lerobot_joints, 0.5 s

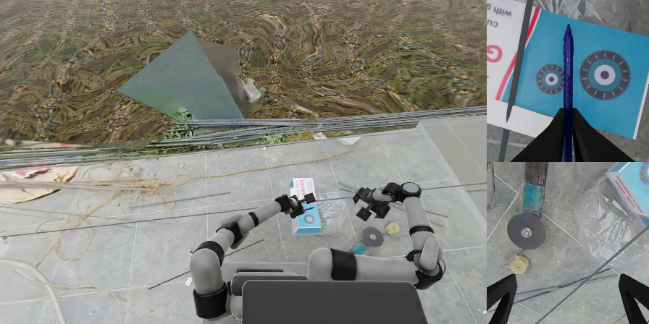R joints -36 87 -30 -88 -18 -58 -70, 380 -453 344, -1 1 -100, 67 75 0, 89. L joints -34 -12 -59 -61 9 48 -25, 455 -206 152, 14 -48 -86, -96 -28 1, 7. Camera -108 50 1405, 57 3 -82, 2 -100 -2
{"right_j1.pos": -36.0, "right_j2.pos": 86.6, "right_j3.pos": -29.8, "right_j4.pos": -88.3, "right_j5.pos": -17.7, "right_j6.pos": -57.7, "right_j7.pos": -70.0, "right_grip.pos": 99, "left_j1.pos": -33.5, "left_j2.pos": -12.0, "left_j3.pos": -59.2, "left_j4.pos": -60.8, "left_j5.pos": 8.8, "left_j6.pos": 47.5, "left_j7.pos": -25.0, "left_grip.pos": 8}

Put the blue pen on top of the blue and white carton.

{"right_j1.pos": -36.0, "right_j2.pos": 86.6, "right_j3.pos": -29.8, "right_j4.pos": -88.3, "right_j5.pos": -17.7, "right_j6.pos": -57.7, "right_j7.pos": -70.0, "right_grip.pos": 99, "left_j1.pos": -33.4, "left_j2.pos": -17.2, "left_j3.pos": -58.0, "left_j4.pos": -52.4, "left_j5.pos": 4.6, "left_j6.pos": 43.5, "left_j7.pos": -27.2, "left_grip.pos": 0}
